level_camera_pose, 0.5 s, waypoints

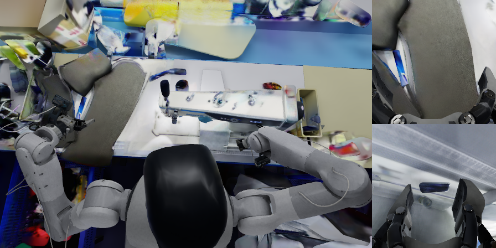R 296 1138 259, -7 98 17, -92 0 -39, 59. L -427 964 348, 37 57 74, 89 1 -45, 126. Camera 1149, 1 96 30, 100 -1 0
R574785315493598517408500461059 L393741337537557574589501455126

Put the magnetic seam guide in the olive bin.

R574784315493598518408500460000
